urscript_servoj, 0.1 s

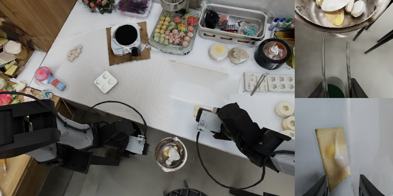R joints 54 93 42 0 11 -41, 252 -112 43, 51 38 -77, 85 -9 52, 36. L joints -60 104 17 28 17 24, 98 136 -62, 0 -58 -82, -100 -1 1, 27. Camera 47 -5 742, 30 19 -94, 22 -97 -12
servoj([0.9391, 1.6238, 0.7282, -0.0079, 0.1845, -0.7231]) # right
rq_move(162) # right
servoj([-1.0437, 1.8076, 0.2907, 0.4968, 0.2887, 0.4262]) # left
rq_move(185) # left

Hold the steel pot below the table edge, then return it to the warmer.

servoj([0.9233, 1.3969, 0.7160, -0.2030, 0.1733, -0.7555]) # right
rq_move(161) # right
servoj([-1.0224, 1.5088, 0.3291, 0.1448, 0.3910, 0.5533]) # left
rq_move(255) # left
